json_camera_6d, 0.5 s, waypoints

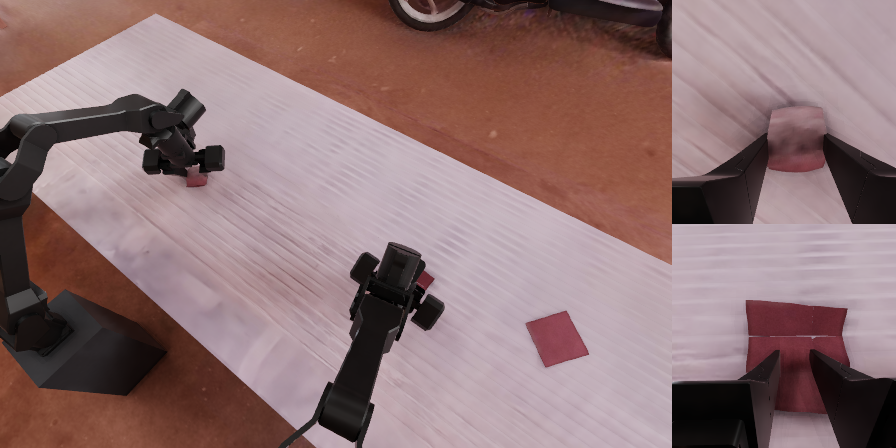R 142 127 712, 37 -5 93, 80 53 -29, 28. L -369 -132 864, -2 32 95, 100 -6 5, 42. Camera 698, 0 -50 -86
{"right": {"position": [0.142, 0.127, 0.712], "rotation": [0.478, -0.846, -0.236, 0.797, 0.531, -0.287], "gripper": 0.028}, "left": {"position": [-0.369, -0.132, 0.864], "rotation": [-0.072, -0.944, 0.322, 0.997, -0.060, 0.047], "gripper": 0.042}}

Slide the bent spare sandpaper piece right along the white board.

{"right": {"position": [0.262, 0.275, 0.631], "rotation": [0.589, -0.759, -0.277, 0.666, 0.650, -0.365], "gripper": 0.028}, "left": {"position": [-0.203, -0.029, 0.802], "rotation": [0.139, -0.932, 0.335, 0.990, 0.125, -0.063], "gripper": 0.037}}
